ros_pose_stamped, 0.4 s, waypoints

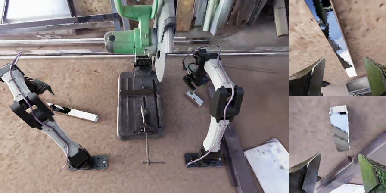R 383 -311 116, 8 5 -100, 52 -85 0, 72. L 333 564 119, 10 -4 -99, 85 -51 11, 73. Camera -121 23 910, 50 -2 -86, -3 -100 1
right_pose: {position: {x: 0.3829, y: -0.3112, z: 0.1156}, orientation: {x: -0.962, y: -0.271, z: -0.044, w: 0.012}}
right_gripper: {position: 0.0723}
left_pose: {position: {x: 0.3333, y: 0.5636, z: 0.1188}, orientation: {x: 0.868, y: 0.494, z: 0.036, w: 0.042}}
left_gripper: {position: 0.0725}

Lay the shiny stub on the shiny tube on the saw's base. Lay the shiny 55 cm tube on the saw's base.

right_pose: {position: {x: 0.3969, y: -0.3062, z: 0.0887}, orientation: {x: -0.947, y: -0.322, z: -0.005, w: 0.004}}
right_gripper: {position: 0.0722}
left_pose: {position: {x: 0.3269, y: 0.5874, z: 0.0878}, orientation: {x: 0.814, y: 0.578, z: -0.021, w: 0.042}}
left_gripper: {position: 0.0716}
